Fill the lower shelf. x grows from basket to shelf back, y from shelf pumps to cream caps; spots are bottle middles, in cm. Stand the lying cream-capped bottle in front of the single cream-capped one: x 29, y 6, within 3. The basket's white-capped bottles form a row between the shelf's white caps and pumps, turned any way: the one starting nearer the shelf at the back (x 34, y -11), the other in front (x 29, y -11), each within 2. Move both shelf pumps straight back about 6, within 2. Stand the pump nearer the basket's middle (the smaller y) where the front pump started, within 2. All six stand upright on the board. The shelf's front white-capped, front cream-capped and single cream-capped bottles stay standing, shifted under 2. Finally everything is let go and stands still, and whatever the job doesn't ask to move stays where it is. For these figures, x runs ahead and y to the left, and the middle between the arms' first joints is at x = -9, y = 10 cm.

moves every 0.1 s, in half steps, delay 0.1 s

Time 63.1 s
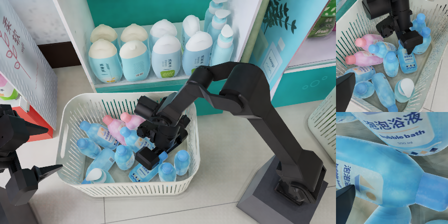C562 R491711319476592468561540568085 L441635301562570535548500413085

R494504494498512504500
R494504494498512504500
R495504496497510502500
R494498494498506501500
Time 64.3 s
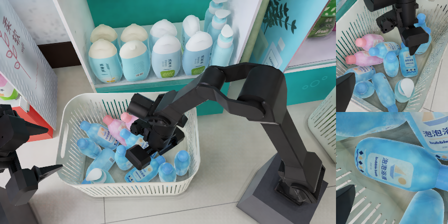C562 R484696313471591469566542562085 L441635301562570535548500413085

R468454473
R468468473498500501492
R470482476500500500492
R473492480500500500485
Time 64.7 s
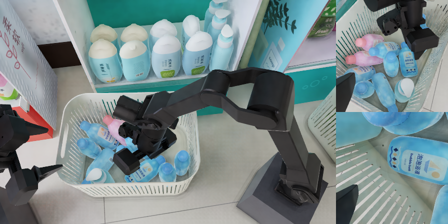C562 R479690309471591469566542562077 L441635301562570535548500413085

R475494483500500500485
R484500486500500500485
R488504489500500500485
R495504496500500500485
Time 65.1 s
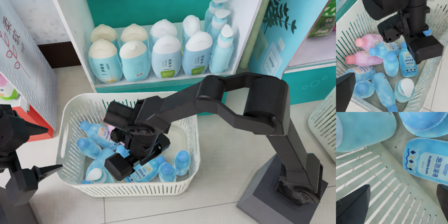C562 R475690305471591469566542562042 L441635301562570535548500413085

R498500501500500500485
R499500503500500500485
R499500503500500500492
R500500500500500500490
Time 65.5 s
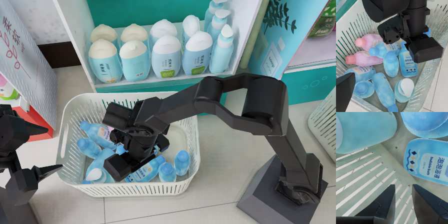C562 R474690305471591469566542562026 L441635301562570535548500413085

R500500500500500500485
R500500500500500500489
hold
R500500500500500500493
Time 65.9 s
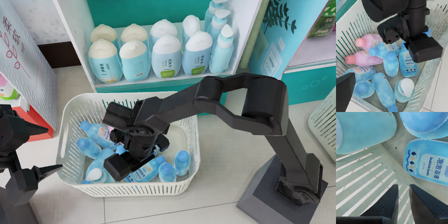C562 R474690305471591469566542562000 L441635301562570535548500413085

hold
hold
R513506509500498500540
R528512518499496498540
R536516522499496498540
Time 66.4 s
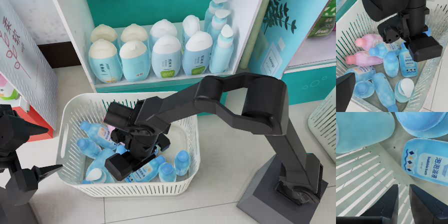C562 R477691307472591469566542563031 L441635301562570535548500413085

R538518523499496498540
R536524522499494498538
R531526523501492497526
R527532520502492499500
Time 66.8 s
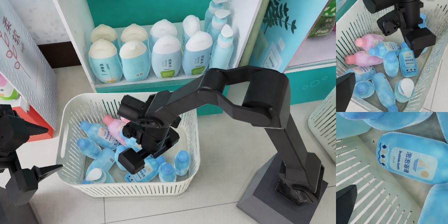C562 R484695312474591467564542565088 L441635301562570535548500413085

R526536519502492499500
R522540516501492502500
R520540516500492504500
R515540509500492504500
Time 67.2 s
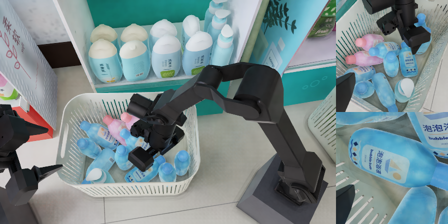C562 R488702315475591466560542569086 L441635301562570535548500413085

R512536504502492503500
R506520501
R503506501
hold
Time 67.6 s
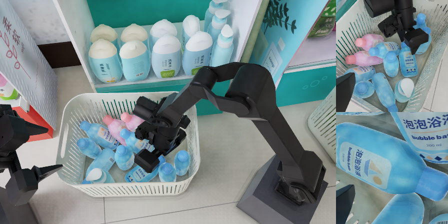C562 R490707316475591466556542571086 L441635301562570535548500413085

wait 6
R500512500
R500524500
R499524498
R497516499
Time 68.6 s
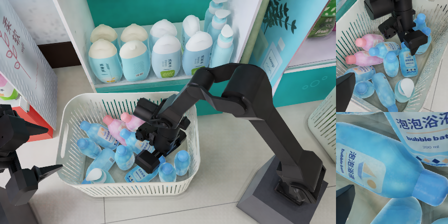C562 R490710316475591466556542571086 L441635301562570535548500413085

R491510494499502503500
R484506489500502504500
R481502486503502508500
R483502485505502508500
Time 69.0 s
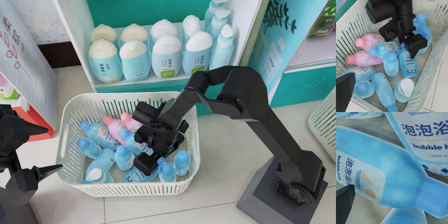C562 R488712314472590467556543571086 L441635301562570535548500413085

R489494490504502507500
R492488495
R493480497495506496500
R489474498493510493500
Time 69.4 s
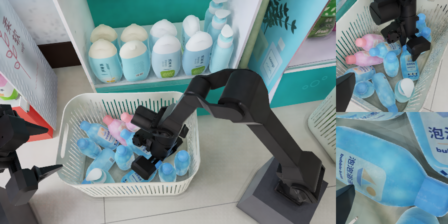C562 R486710312470590469556543570086 L441635301562570535548500413085

R487464499492514491500
R491462497491516489500
R491460497493514493492
R492460498496512493492
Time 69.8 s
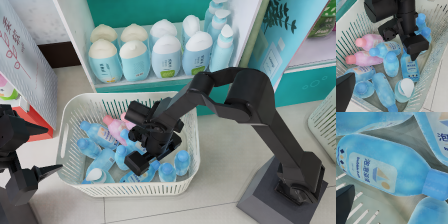C562 R484703312473590466567543561080 L441635301562570535548500413085

R491460497498506497490
R490462495500502500494
R486468490501500502489
R484472486
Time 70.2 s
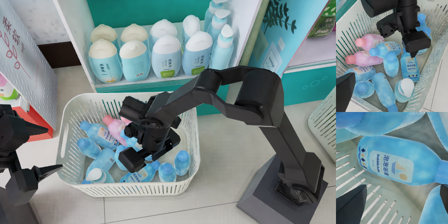C562 R482697311473590466568543559065 L441635301562570535548500413085

R483476485498500501490
R483478485
R489486490
R496494498500500500505
